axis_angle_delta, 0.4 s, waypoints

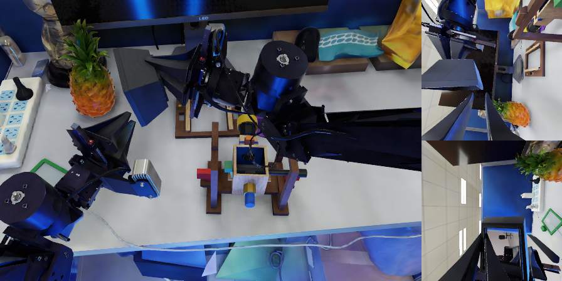R 464 -25 288, 49 86 16, 3 17 -99, 6. L 431 31 209, 74 -66 13, 5 -13 -99, 22. Camera 71 -12 607, 59 -15 -80, -25 -97 0

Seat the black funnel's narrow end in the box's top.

right position: 0.0 0.0 0.0; gripper: 0.0
left position: 1.9 -1.4 0.4; rotation: -0.66 0.00 0.75 1.4; gripper: 2.1
